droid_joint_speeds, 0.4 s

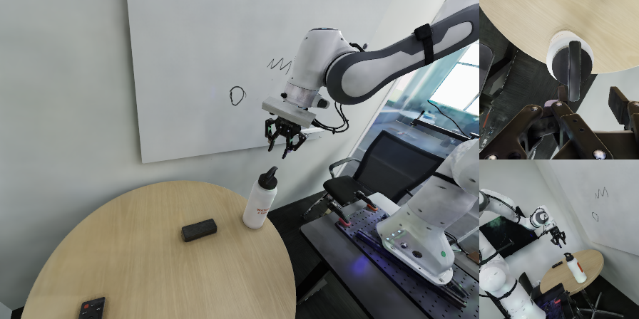R joints 16 -1 28 -133 1 132 107, 352 -364 353, 0 -1 -100, 43 -90 0, 48. Camera 793 7 655, -52 -66 -55, -84 49 21

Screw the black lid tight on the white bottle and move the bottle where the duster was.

[-0.02, 0.00, 0.02, 0.00, 0.00, 0.00, 0.00, 0.45]
